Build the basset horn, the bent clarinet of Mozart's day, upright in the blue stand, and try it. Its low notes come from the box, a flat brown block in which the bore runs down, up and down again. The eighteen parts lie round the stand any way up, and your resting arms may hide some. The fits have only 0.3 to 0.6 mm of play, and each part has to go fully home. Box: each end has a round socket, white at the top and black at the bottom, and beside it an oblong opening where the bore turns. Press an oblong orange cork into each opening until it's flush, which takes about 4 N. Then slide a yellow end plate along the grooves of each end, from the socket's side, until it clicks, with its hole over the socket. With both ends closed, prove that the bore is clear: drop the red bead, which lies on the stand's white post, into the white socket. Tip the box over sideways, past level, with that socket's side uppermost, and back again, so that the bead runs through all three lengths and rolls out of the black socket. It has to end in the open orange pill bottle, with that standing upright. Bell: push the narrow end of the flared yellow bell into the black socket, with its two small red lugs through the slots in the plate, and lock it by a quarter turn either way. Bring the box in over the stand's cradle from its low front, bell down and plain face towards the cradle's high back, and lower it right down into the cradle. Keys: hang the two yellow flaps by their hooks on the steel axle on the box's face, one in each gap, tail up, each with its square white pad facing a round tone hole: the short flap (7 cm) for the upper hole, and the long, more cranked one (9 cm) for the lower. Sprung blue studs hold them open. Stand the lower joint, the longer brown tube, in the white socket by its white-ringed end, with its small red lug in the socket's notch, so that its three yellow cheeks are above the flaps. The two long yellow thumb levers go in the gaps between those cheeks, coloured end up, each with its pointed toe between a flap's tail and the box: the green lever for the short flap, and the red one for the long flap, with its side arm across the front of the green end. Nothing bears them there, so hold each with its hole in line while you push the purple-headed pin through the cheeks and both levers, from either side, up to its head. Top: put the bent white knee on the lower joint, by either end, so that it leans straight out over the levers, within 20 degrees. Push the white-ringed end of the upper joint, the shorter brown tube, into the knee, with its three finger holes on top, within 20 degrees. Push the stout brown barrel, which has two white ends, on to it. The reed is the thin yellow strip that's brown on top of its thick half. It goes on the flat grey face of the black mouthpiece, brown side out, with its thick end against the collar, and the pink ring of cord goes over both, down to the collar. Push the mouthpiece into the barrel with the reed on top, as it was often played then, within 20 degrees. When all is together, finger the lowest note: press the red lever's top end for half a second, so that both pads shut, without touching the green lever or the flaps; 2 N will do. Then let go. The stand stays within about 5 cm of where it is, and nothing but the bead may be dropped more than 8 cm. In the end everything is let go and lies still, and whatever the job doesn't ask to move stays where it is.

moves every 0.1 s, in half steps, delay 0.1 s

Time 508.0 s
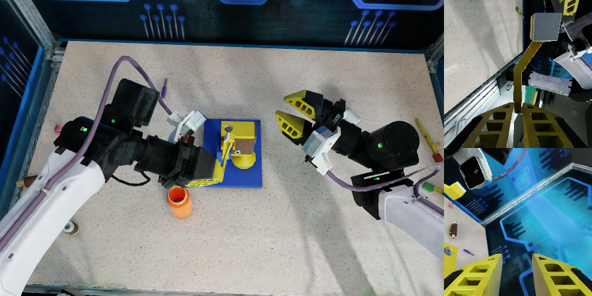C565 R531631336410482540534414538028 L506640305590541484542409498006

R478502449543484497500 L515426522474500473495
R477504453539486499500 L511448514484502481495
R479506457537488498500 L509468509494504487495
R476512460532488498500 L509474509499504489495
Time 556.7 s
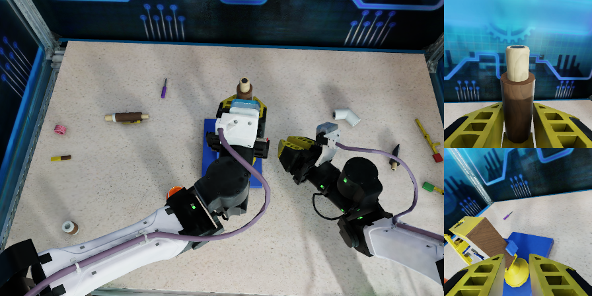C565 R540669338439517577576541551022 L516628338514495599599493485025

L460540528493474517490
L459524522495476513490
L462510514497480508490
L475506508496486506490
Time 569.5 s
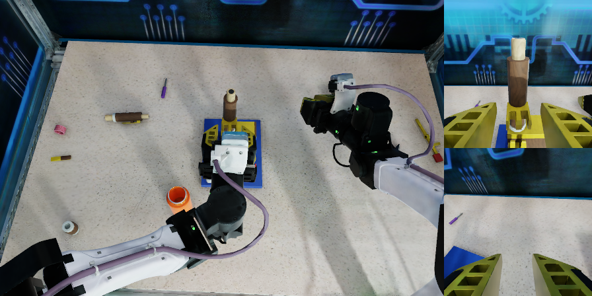C565 R559673369459540582591522535028 L509644332503501600600499497042

R581556534472508469500
R584552531473506471500
R587552525471506472500
R589552519469504473500
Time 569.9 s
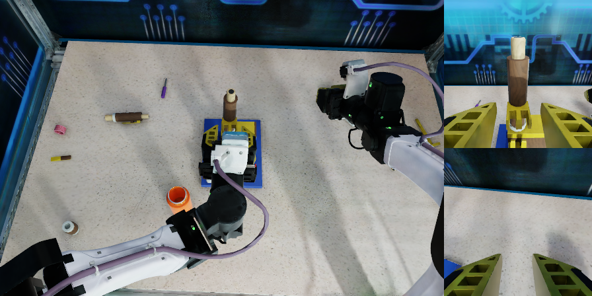C565 R571676377468551580595514529028 L509644332503501600600499497042

R587552514467504474500
R589552506466502474500
R590554499466502474500
R590556494465500477500
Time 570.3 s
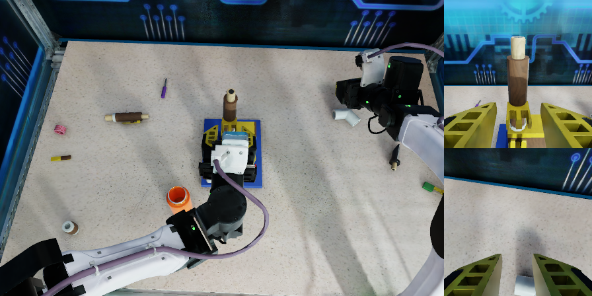C565 R585678383477561576597506525028 L509644332503501600600500497042

R591554485463500478500
R592554480462498481500
R590552475462498481500
R590550466461498483500
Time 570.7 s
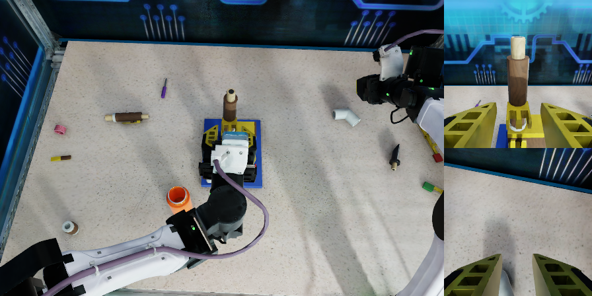C565 R600681386484571569597500523028 L509644332503501600600500497042

R588552458459496484500
R584550453458496487500
R583550447457494490500
R581550439456494492500
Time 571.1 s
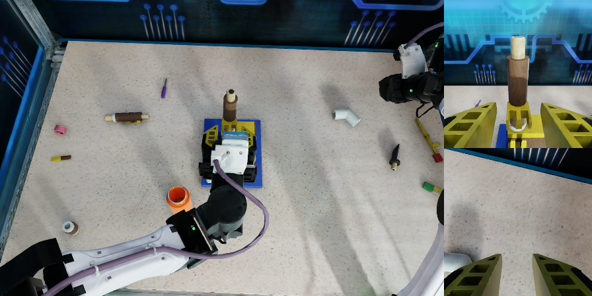C565 R615683385491579561597494522028 L509644332503501600600500497042

R579550433456494492500
R575548424455492495500
R569548418454492498500
R562544417456492501500
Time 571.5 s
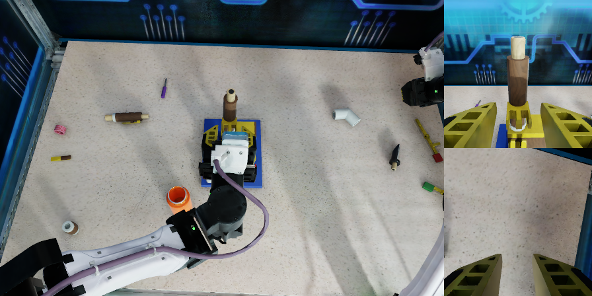C565 R630684380495586550597493523028 L509644332503501600600500497042

R553546417457492503500
R539544419461490503500
R524544426465490506500
R514540433468492507500
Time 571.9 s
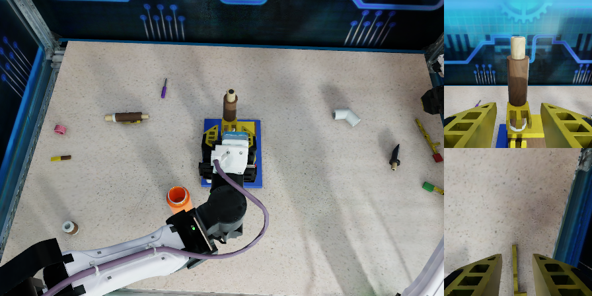C565 R640686373495591540597494525028 L509644332503501600600500497042

R506534448472494507500
R499540456477494507500
R493544461478496506500
R492548464481496507500
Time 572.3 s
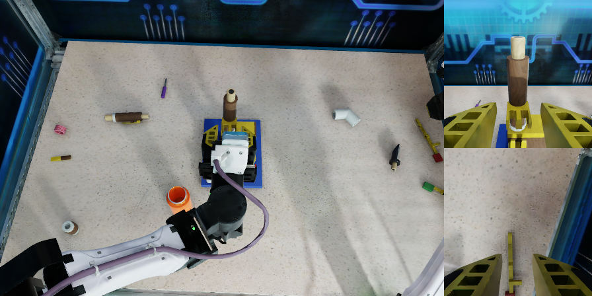C565 R643687370494593536596495528028 L509644332503501600600500497042

R492554464481498507500
R492560464481498507500
R494558469483498506500
R497546475488498503500
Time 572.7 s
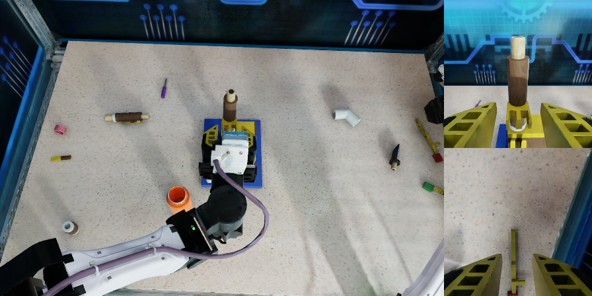C565 R642690369493594533596497528028 L509644332503501600600500497042

R497538479488498503500
R498536477488498503500
R499528479488498503500
R499528479488498503500
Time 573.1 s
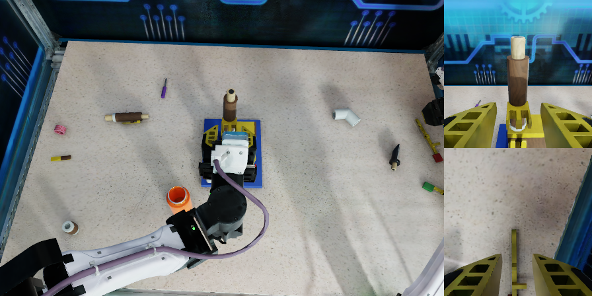C565 R642692368493594532596497529028 L509644332503501600600500497042

R499528479488500503500
R497526479488500503500
R497526479490500503500
R495522480491500504500
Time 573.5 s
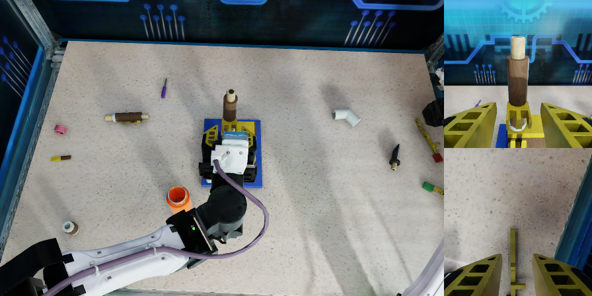C565 R643693368493595531596497529028 L509644332503501600600500497042

R495514485493500503500
R497500495
R497496499
R497496499
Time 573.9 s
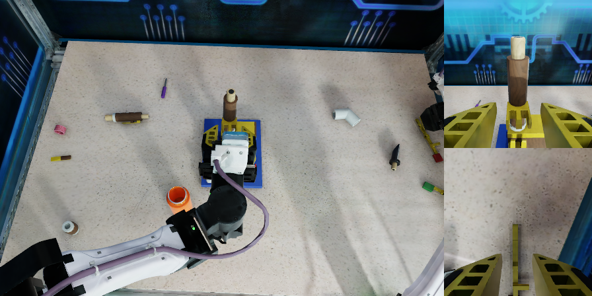C565 R642696366492595529596499529028 L509644332503501600600500497042

R498496501
R498496501
R498496501
R499496503
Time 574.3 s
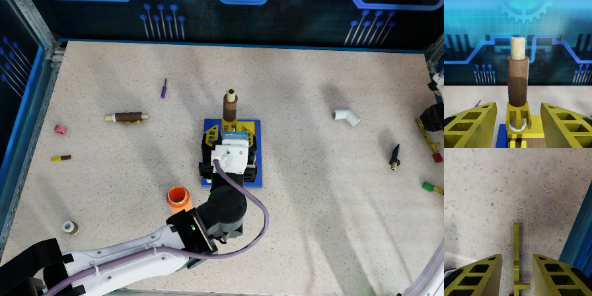C565 R642696366492596528596500529028 L509644332503501600600499497042

R499496503
R499496503
R499496503
R495504507
R491512513
R490520516
R493528517500502500500
R491532518
R493530521
R495520522
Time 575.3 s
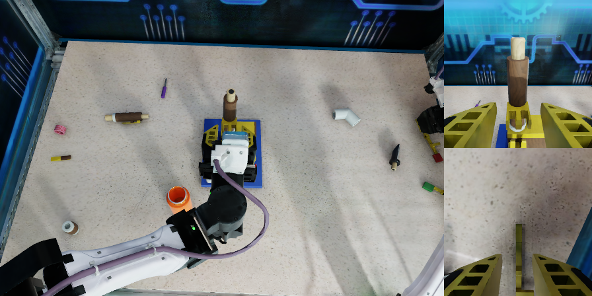C565 R641700365490596525596502529028 L509644332503501600600499497042

R498516523505502497500
R501514524507502497500
R501514524507502497500
R499518525505502497500
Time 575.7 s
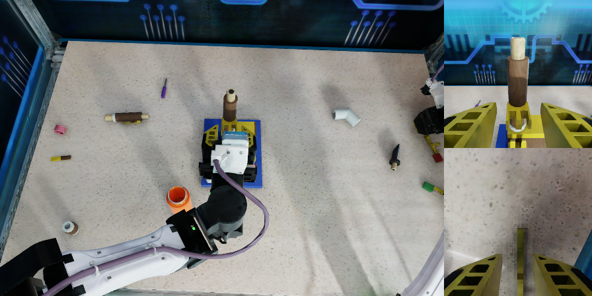C565 R641702366490596525596502529028 L509644332503501600600499497042

R498522523
R497520521
R497510521505502497500
R500498522509504496500
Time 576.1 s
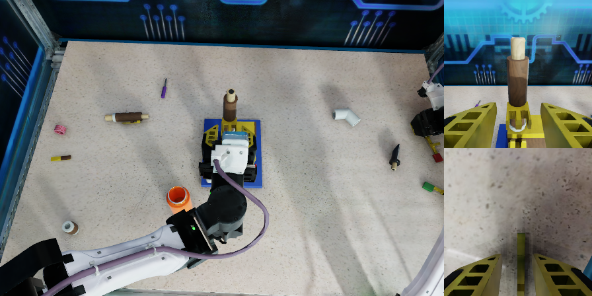C565 R641705366490597524596503529028 L509644332503501600600499497042

R500496522509504496500
R500496522509502496500
R498498519507502497500
R497498512
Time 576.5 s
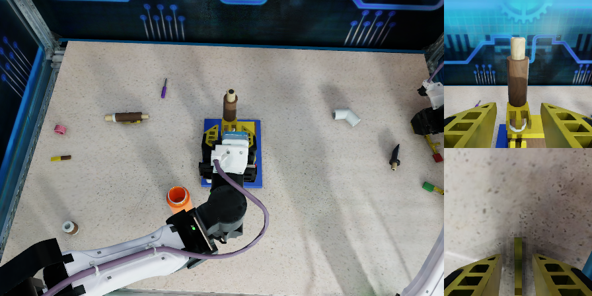C565 R641705368491596526596501529028 L509644332503501600600499497042

R499500507
hold
hold
hold
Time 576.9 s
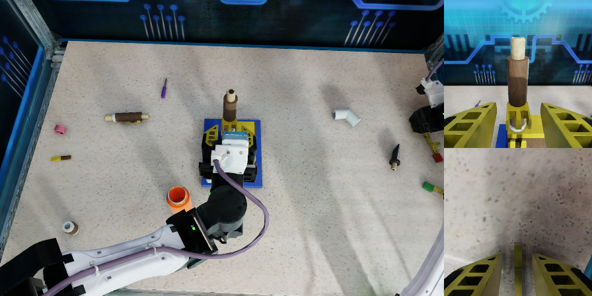C565 R641705369492596527596500528028 L509644332503501600600499497042

hold
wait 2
R501498497500500500472
R501498497500500500472
R499498498498500501490
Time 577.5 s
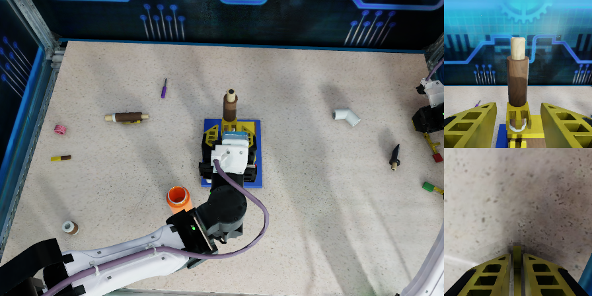C565 R641705369492596528596500528009 L509644332503501600600499497042

R499498498498500501494
R499498498498500501494
R499498498498500501494
hold
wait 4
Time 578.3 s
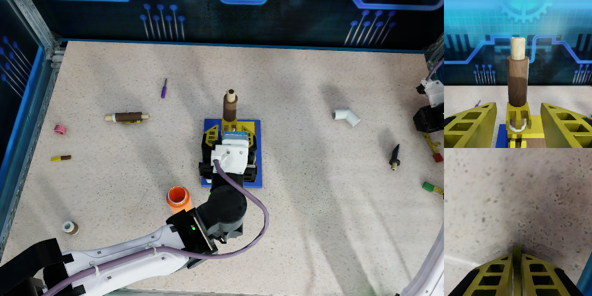C565 R641705369492596528596500528007 L509644332503501600600499497042

hold
R499504498
R499468498502500499494
R500432500
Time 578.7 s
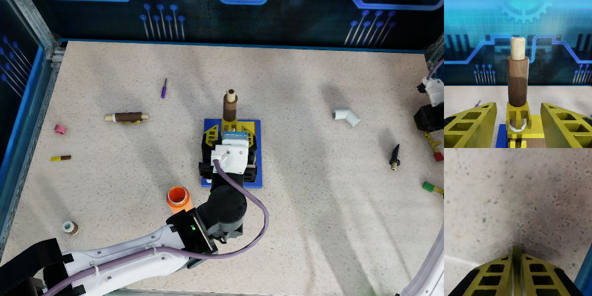C565 R641704369492596528596500528007 L509644332503501600600499497042

R487428495499516503494
R472438492495530504494
R453468476486542509494
R445468473484548508494
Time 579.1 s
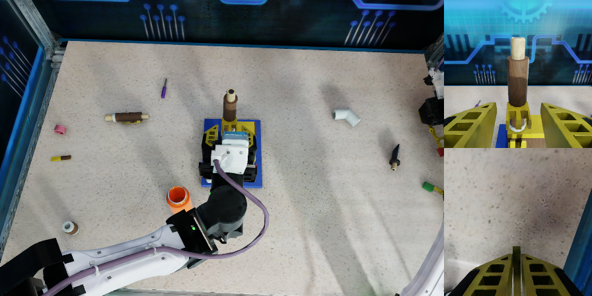C565 R640698370493596527598501520007 L509644332503501600600499497042

R445462473487552506494
R454454473490556503494
R459454471492558502494
R463456473493558499494
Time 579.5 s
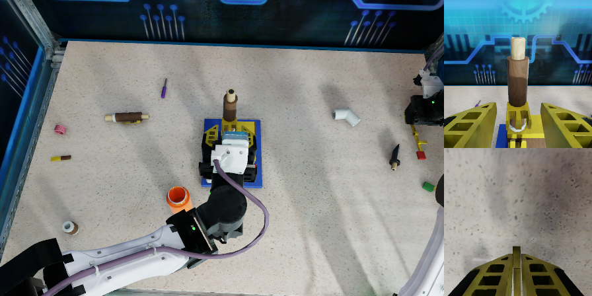C565 R630698367494598520600507497007 L509644332503501600600499497042

R462462472493558499494
R461464470492558497494
R461466465494560496494
R463464465496560495494
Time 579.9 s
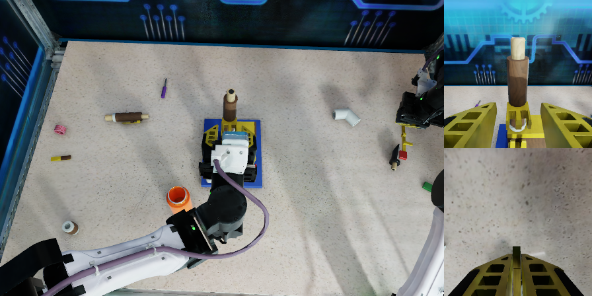C565 R624697364498599514595506470007 L509644332503501600600499497042

R467464463497560493494
R469462468500560491494
R470464466499560489494
R472466465501560488494
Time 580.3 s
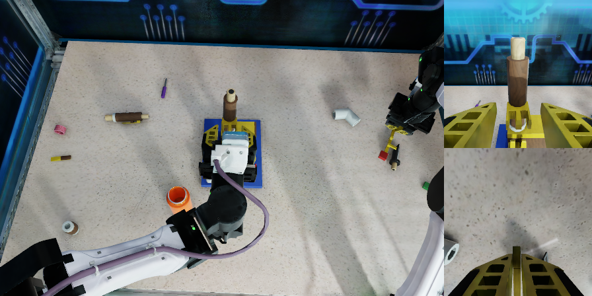C565 R617696360503600509584502446007 L509644332503501600600499497042

R474466464503560488494
R475468461503560488494
R477468462505560487494
R477468462506560486494
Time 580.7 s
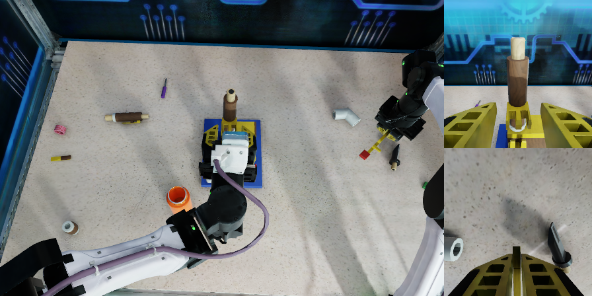C565 R611695355509600504566498425007 L509644332503501600600499497042

R478470459507560483494
R481470460509560482494
R484470461511558481494
R485472460513558481494
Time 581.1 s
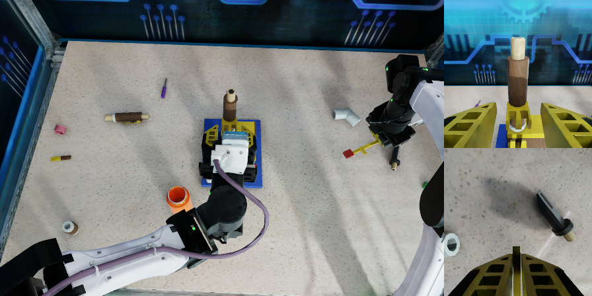C565 R605694350515599500544494410007 L509644332503501600600499497042

R487472460515558480494
R487474460516558479494
R490480465519556480494
R493486468519552480494
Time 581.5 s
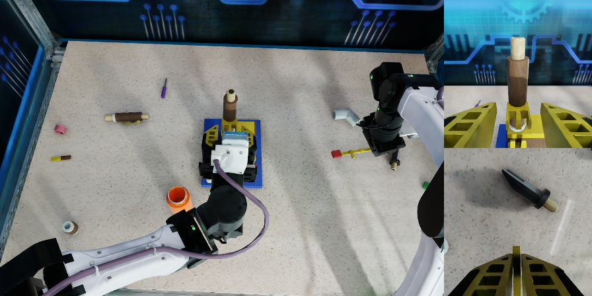C565 R601694344521598497518493402007 L509644332503501600600499497042

R500488478518540482494
R506492488515526486494
R510494497513516489494
R511496499512508492494
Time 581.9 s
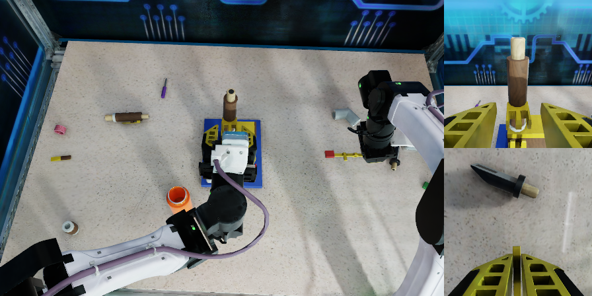C565 R599695341526597496500496400007 L509644332503501600600499497042

R510500497509504491494
R511504495507502492494
R511504495507502492494
R510500497507500492494
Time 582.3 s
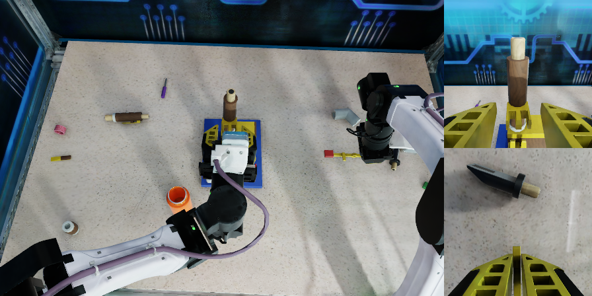C565 R599697341526596497497498400007 L509644332503501600600499497042

R509496496505500493494
R509492496505500493494
R510492493505500493494
R510492493503500492494
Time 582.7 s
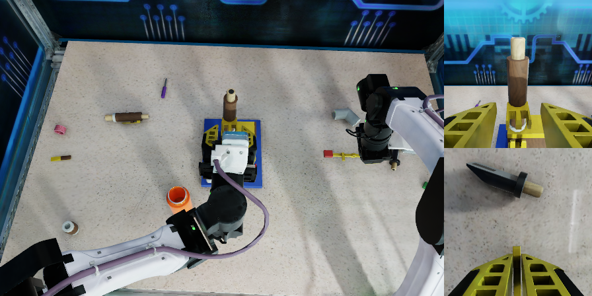C565 R599698342526596498497499400007 L509644332503501600600499497042

R510490493503500492494
R509486496504500494494
R505486497505500496494
R502488499
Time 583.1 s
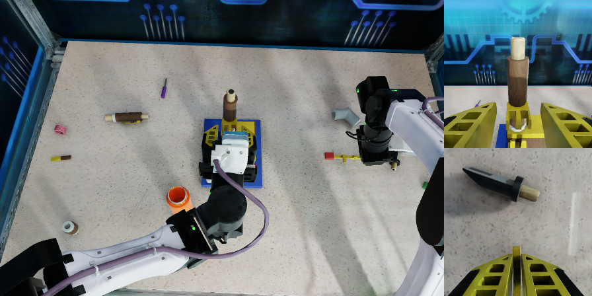C565 R600699341529596498497499400007 L509644332503501600600499497042

R501492502
hold
R498504501
R497504499
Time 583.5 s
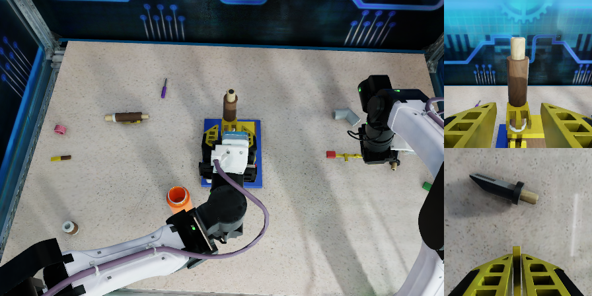C565 R600697341530595500497501400007 L509644332503501600600499497042

R497504499
R499504498
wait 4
R502516499
R503524501
R503530501
R504530505
R504530505
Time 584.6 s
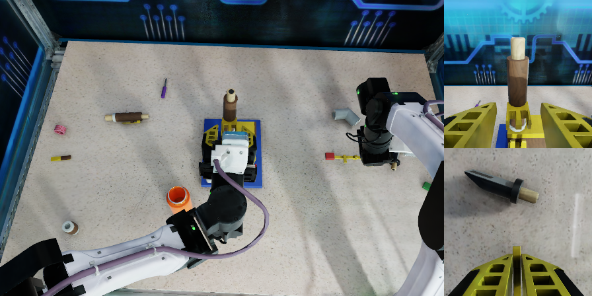C565 R600699341530595501497501400007 L509644332503501600600499497042

R505532502
R504534500
R504538500
R504538500
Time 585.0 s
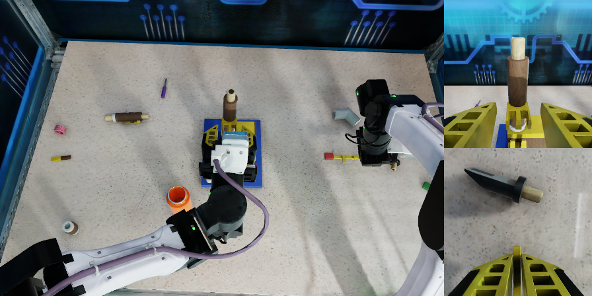C565 R600700341530595502497503400007 L509644332503501600600499497042

R504536498
R505534496493500499494
R505530496493500499494
R505528496493500499494
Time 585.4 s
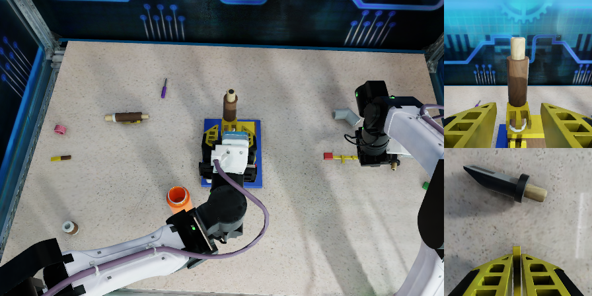C565 R600701342530595503497504400007 L509644332503501600600499497042

R505526496493500499494
R505528493493500499494
R505522493493500499494
R503512496
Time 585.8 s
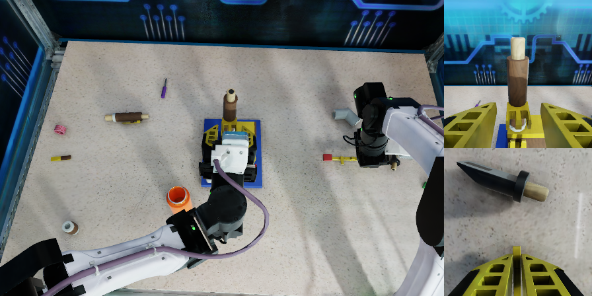C565 R600704341530596501497502400007 L509644332503501600600499497042

hold
hold
hold
R501498502502500499514
R500500500502500499513
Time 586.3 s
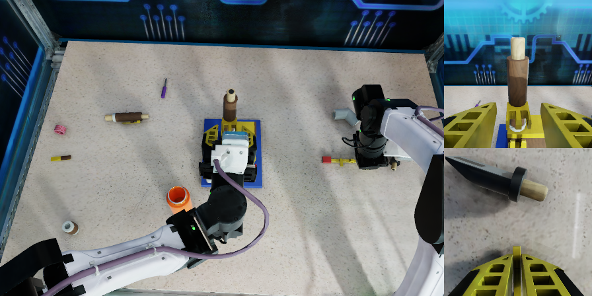C565 R600705341530595500497501400007 L509644332503501600600499497042

R500500500502500499511
hold
R495490498
R488480499
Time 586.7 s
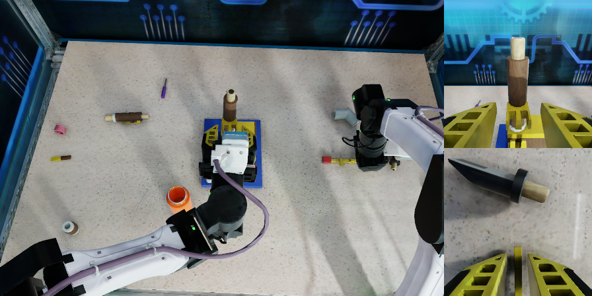C565 R600705341530595501497502400019 L509644332503501600600499497042

R481448498
R473418495
R474420497
R482434495
R493452490
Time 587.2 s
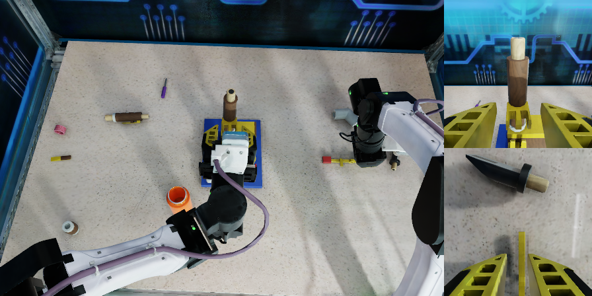C565 R597701342530595500498501400019 L509644332503501600600499497042

R497456490
R497458495
R496458497
R498460501
